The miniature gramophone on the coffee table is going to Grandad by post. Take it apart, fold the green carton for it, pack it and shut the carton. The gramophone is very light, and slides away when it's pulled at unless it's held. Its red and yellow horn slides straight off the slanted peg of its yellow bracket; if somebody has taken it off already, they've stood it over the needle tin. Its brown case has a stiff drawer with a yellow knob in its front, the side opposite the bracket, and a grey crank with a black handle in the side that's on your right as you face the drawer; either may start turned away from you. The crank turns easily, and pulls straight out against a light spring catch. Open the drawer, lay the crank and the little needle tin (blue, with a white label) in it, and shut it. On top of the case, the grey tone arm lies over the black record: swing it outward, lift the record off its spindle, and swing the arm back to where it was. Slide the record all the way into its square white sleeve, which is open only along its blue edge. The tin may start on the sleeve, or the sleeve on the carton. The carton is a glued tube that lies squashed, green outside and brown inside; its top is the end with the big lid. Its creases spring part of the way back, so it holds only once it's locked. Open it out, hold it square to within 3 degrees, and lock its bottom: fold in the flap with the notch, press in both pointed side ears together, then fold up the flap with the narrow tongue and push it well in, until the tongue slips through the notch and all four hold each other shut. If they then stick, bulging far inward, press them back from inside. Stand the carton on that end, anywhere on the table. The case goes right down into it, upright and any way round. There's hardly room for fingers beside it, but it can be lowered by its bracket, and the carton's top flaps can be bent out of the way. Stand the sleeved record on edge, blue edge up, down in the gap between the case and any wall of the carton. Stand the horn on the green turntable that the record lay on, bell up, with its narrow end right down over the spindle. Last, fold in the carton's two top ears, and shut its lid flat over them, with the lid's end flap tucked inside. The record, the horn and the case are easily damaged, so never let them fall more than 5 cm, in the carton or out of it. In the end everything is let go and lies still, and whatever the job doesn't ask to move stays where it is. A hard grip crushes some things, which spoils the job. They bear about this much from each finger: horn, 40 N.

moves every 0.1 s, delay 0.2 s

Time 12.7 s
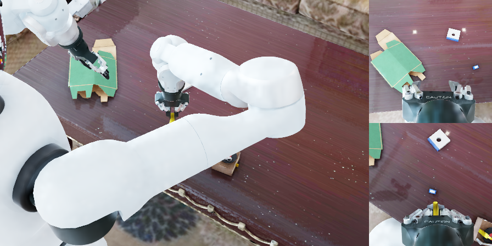C552 R490744448498599516600502496012e534631367 L437724475524594525577497436066e330655454

R525496482493499499500 L509509496501508497484
R528494482493498498500e466450516 L509512494501509497495
R530493482493498498500e462455518 L509511496501508497500
R533496480492499498500 L513514494501510496500e498496500
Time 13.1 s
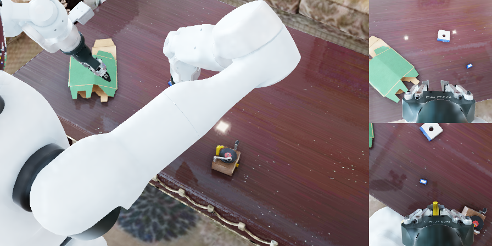C552 R499741441499600506600501498012e525608373 L442727474532592524570495428031e328653453

R536499479492499497500 L516516495502511494500e499495501
R530500482494499498500 L513515495501510496500
R529501482494499498500 L511514495501509496500
R530503479494499499500 L512512496502510495500
